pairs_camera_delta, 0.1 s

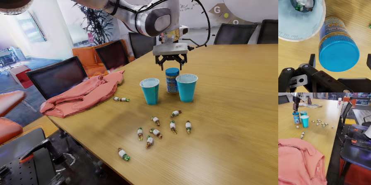R 169 -119 703, 22 70 68, -94 -3 33, 88. Camera 415, -17 -85 -50

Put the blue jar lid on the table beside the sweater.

position x=+6 y=+5 z=+7 rotation rx=+0.7 ry=+0.6 rz=-0.9
